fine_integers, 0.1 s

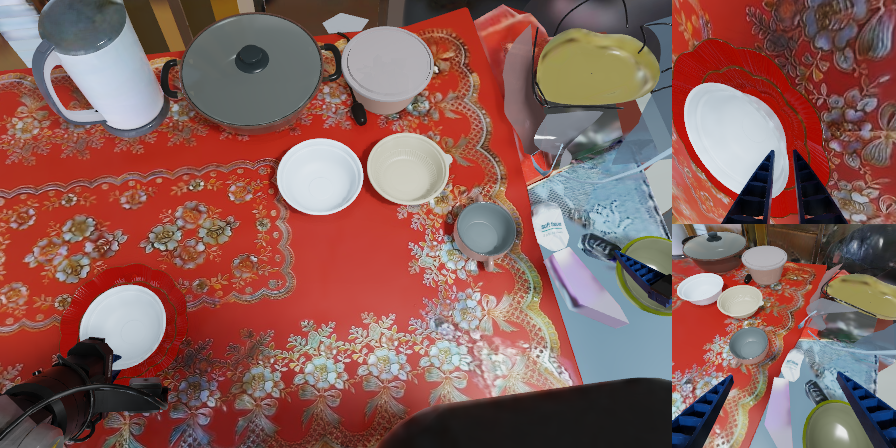R 337 -411 234, 73 31 -61, 40 -92 2, 101. L 299 378 50, 40 -10 -91, -89 19 -41, 18. Camera 141 47 884, 39 -5 -92, -13 -99 0
33743,-41139,23422,-26181,-5579,-13052,10100,29950,37785,5020,-17868,22100,-4857,1753

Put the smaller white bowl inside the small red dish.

33743,-41139,23422,-26181,-5579,-13052,10100,28470,38555,8606,-17889,22106,-4843,3470
